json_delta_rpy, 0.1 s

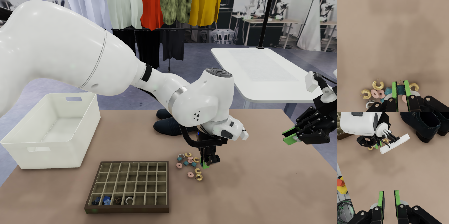R 310 -339 207, 22 53 -82, 92 -38 0, 22. L 358 -124 42, 0 0 -100, -97 -25 0, 17. Camera -95 4 577, 82 0 -57, 0 -100 0

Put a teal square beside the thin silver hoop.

{"right": {"grip": 0.25}, "left": {"position": {"x": 0.1, "y": -0.1, "z": 5.4}, "grip": 0.00}}
